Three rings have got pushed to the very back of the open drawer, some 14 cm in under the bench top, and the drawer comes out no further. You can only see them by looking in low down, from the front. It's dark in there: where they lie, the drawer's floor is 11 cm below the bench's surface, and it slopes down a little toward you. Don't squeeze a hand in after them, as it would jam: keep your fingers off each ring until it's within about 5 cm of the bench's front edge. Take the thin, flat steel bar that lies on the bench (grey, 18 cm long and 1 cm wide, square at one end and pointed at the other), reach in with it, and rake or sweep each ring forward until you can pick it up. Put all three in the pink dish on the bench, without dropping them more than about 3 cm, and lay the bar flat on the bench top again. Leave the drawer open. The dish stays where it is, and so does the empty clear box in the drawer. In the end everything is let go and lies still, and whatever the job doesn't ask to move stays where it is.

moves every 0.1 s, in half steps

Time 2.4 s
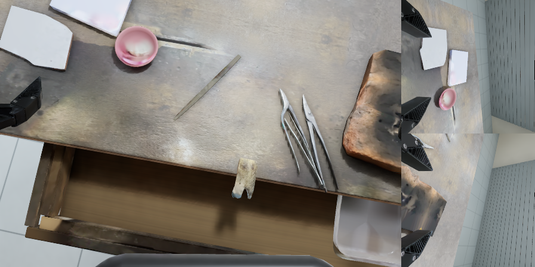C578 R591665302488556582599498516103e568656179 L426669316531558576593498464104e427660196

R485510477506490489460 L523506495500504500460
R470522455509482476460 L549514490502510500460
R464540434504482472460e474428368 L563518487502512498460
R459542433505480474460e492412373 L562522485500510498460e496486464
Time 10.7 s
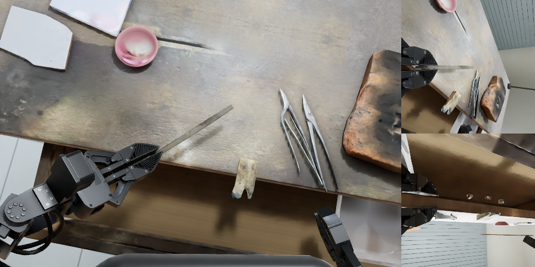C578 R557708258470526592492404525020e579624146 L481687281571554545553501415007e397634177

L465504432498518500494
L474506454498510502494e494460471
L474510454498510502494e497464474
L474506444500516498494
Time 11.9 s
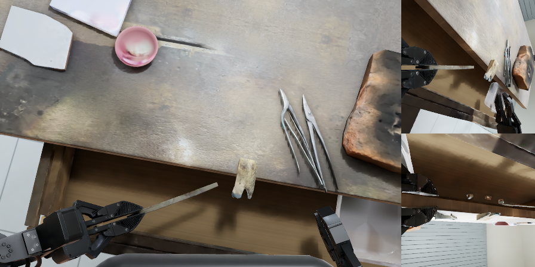C578 R557708258470526592492404525020e579624146 L473709257572565526535499406007e393624172

L517534515
L520522528506484499494e537532490
L525528542505468497494e561538471
L536528546503462493494
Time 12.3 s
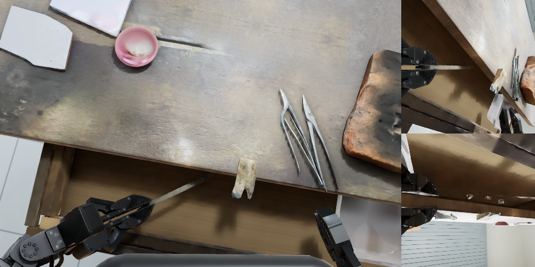C578 R557708258470526592492404525020e579624146 L476716263567565537548501412007e400631171

L539522557505462493494
L541520559507462492494
L539518559507462492494
L541520557505466493494
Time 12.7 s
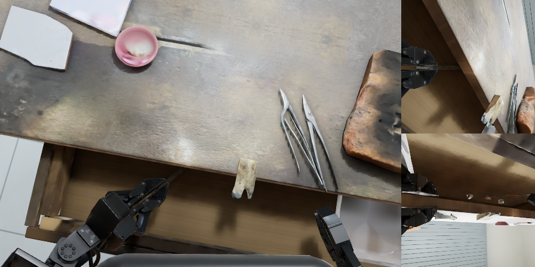C578 R557708258470526592492404525020e579624146 L482722273556562555570501428007e414640169

L543522558507470492494
L545522558510484490494e527546539
L545522558512496489494e502546559
L542522554513504493494
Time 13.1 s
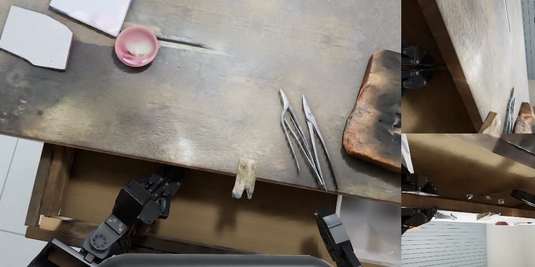C578 R557708258470526592492404525020e579624146 L491728282554555564576500436007e421648175

L549518549511504492494
L551508520507510494494
L554498497504518497494e478514539
L550496475502528500494e457508540
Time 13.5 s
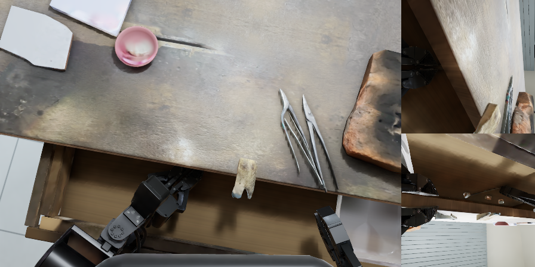C578 R557708258470526592492404525020e579624146 L501731283561552560570500428007e421652183

L540496469502538502494
L536496466502538502494
L530496469502538502494
L527496466502538502494
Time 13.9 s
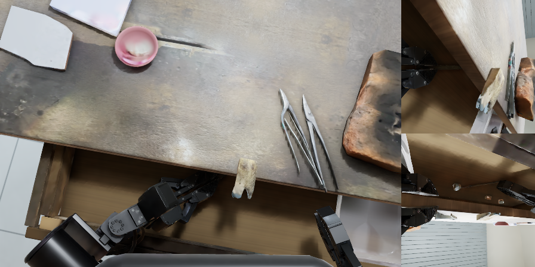C578 R557708258470526592492404525020e579624146 L509731274575553540547500412006e414653190

L522498469502538502494
L520494467500534502494
L513492477503526504494
L510490481503518504494
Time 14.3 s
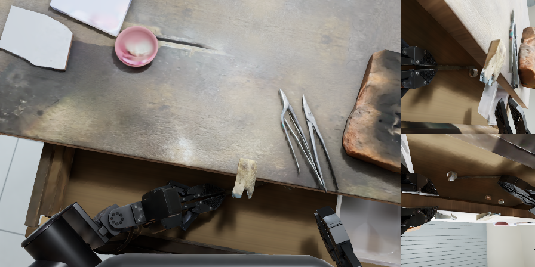C578 R557708258470526592492404525020e579624146 L512732267580555523527500404006e410653196

L509490486502508502494
L508490488
L507492486
L507494486
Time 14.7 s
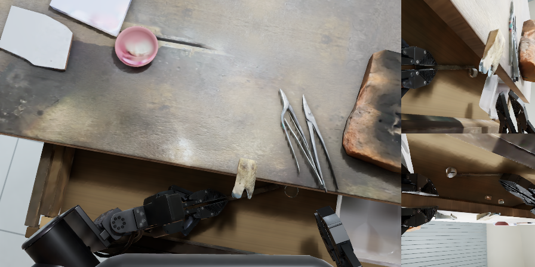C578 R557708258470526592492404525020e579624146 L512731264580556521525500403006e409653195

L508492488500502500494
L506490491
L507490492
L507494492
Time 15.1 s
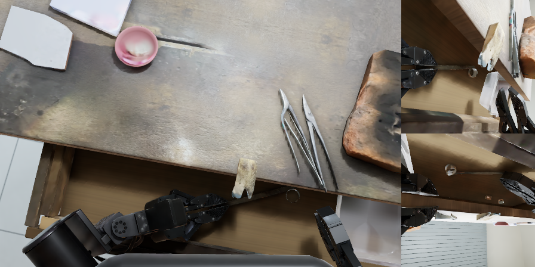C578 R557708258470526592492404525020e579624146 L513731262580556520525500403006e409652194

L505494497
L504492501
L505492503
L505492503
L503492504
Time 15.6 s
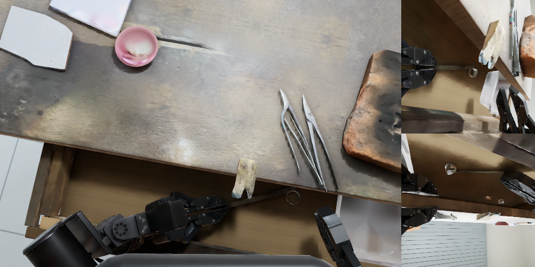C578 R557708258470526592492404525020e579624146 L513731261580556520525500403006e409652194

L503492504
L503494504
L500496502
hold
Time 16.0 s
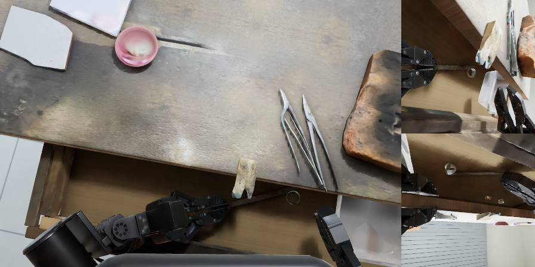C578 R557708258470526592492404525020e579624146 L514730261581556520524500403006e408652194

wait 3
L472498512500490502494
L443496522500480502494
L429498521500476500494
L451500510498484500494
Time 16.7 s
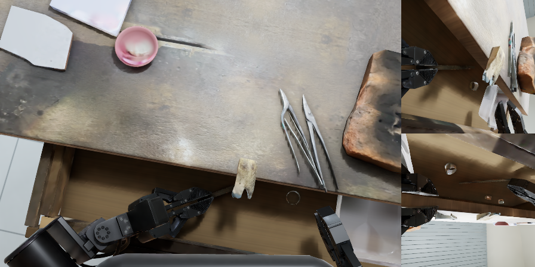C578 R557708258470526592492404525020e579624146 L504729266577556531537501407006e405648190

L451502510498484500494
L441494521500480498494
L429498521498476500494
L451500512500484502494
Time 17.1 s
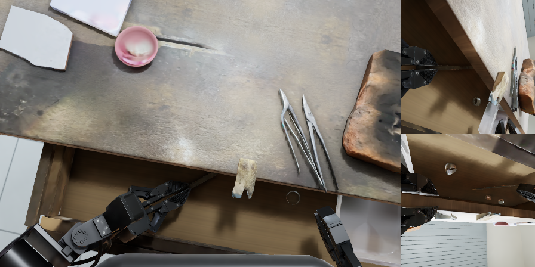C578 R557708258470526592492404525020e579624146 L492728270572555542549501413006e403645185

L453500512500484500494
L441498519500478498494
L429498521498476500494
L451502510498484500494
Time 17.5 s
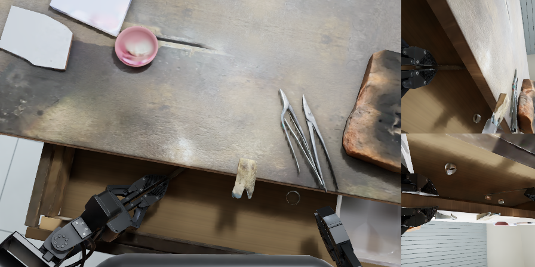C578 R557708258470526592492404525020e579624146 L481727274566555552561501421006e402641181

L454498514500484500494e509490476
L441498521500478500494e515490472
L429500523498474500494
L454500514498484498494
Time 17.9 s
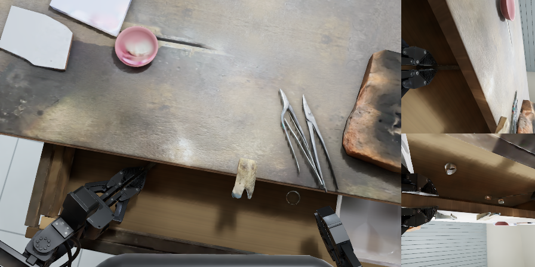C578 R557708258470526592492404525020e579624146 L469727279558555560572501430006e404640178

L480504529502488498494
L490510549504486497494
L516514556503492495494
L541516551503500495494
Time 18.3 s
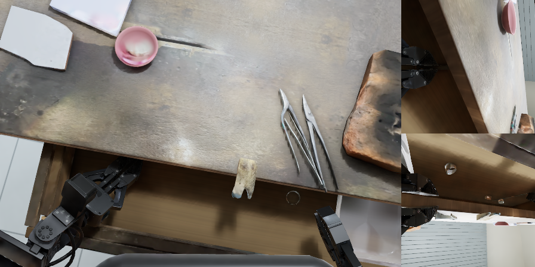C578 R557708258470526592492404525020e579624146 L469729287555553565576501435006e406644181

L556510521502518498494
L556504496500532500494
L544504474500538502494
L539504463500538500494
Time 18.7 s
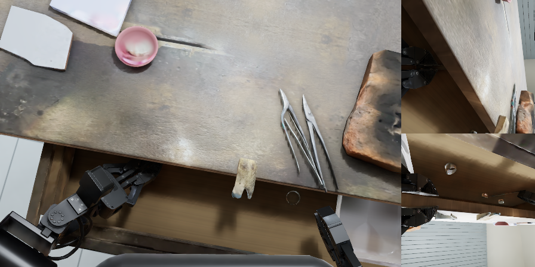C578 R557708258470526592492404525020e579624146 L480730285568552551560501420006e405647188

L532506458498538502494
L528506459498540502494
L521504463500540502494
L517506464500540502494e489506535
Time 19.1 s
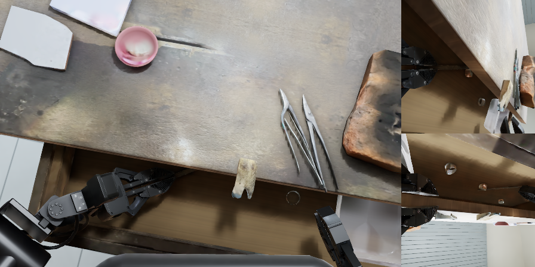C578 R557708258470526592492404525020e579624146 L486730275580553529534500406006e400647194

L513502463499526504494e492500512
L509498467499510506494
L511496465499508504494
L507498476
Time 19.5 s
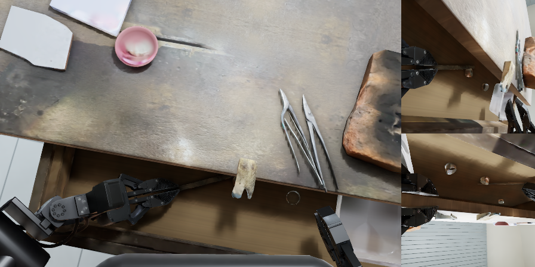C578 R557708258470526592492404525020e579624146 L487730270580556521525501403006e398646195

L504500481
L506500478498500502494
L506500478
L506498480498500502494
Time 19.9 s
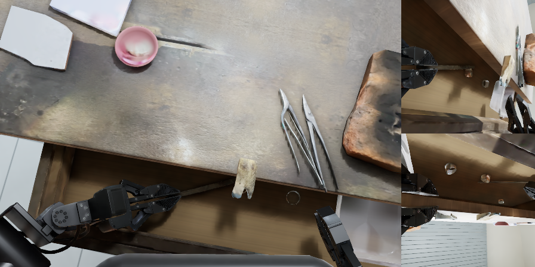C578 R557708258470526592492404525020e579624146 L488730266579557521525501403006e398645193

L505500483
L505498483
L503500483498502502494
L503500485
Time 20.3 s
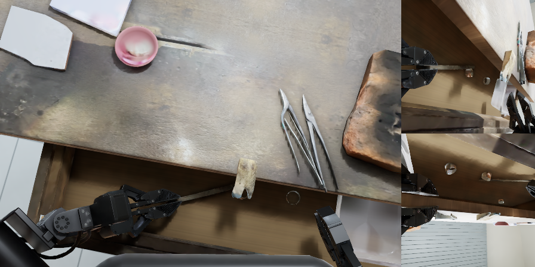C578 R557708258470526592492404525020e579624146 L488729264579558521524501403006e397644192

L504498491
L503502493
L501502496
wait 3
L475500509500484500494
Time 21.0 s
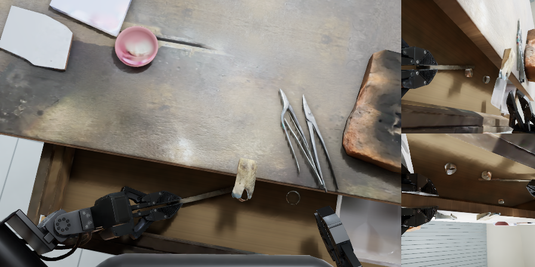C578 R557708258470526592492404525020e579624146 L488729264578558522526501403006e397643190

L450498523500466498494
L439496523500462498494
L441496521500462498494
L441496523502460498494
